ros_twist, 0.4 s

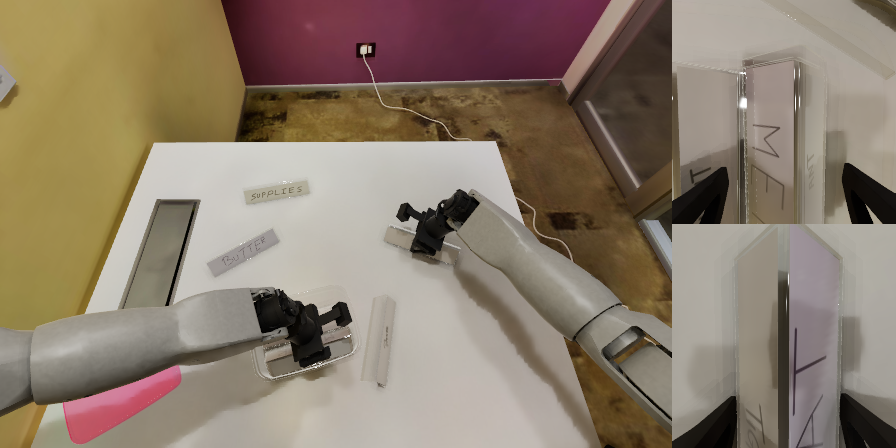R 611 -158 21, 13 31 -94, 92 -39 0, 62. L 330 103 56, -4 -36 -93, -95 -29 15, 71. Base. Head 0 58. Camera 161 58 838, 53 1 -85, 0 -100 -1

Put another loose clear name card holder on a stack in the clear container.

right_twist: {linear: {x: -0.023, y: 0.019, z: 0.225}, angular: {x: 0.00, y: -0.01, z: 0.06}}
right_gripper: {position: 0.058}
left_twist: {linear: {x: 0.063, y: 0.040, z: 0.201}, angular: {x: -0.04, y: -0.04, z: 0.05}}
left_gripper: {position: 0.070}
cmd_vel: {linear: {x: 0.000, y: 0.000}, angular: {z: 0.000}}
head: {pan: 0.00, tilt: 0.00}
